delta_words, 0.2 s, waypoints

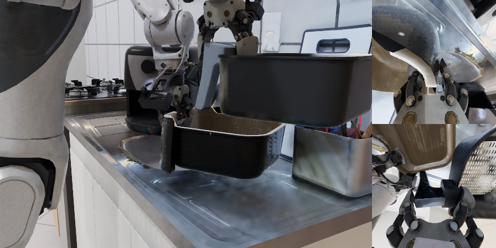R 75 33 705, 4 100 8, 76 2 -64, 101. L -31 210 850, 3 100 -2, -90 4 44, 30. Camera 320, 0 22 98, 100 0 0

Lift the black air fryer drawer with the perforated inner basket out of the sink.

R down 1 tipaway 0 close 41 L right 1 down 15 near 9 tipleft 1 close 30
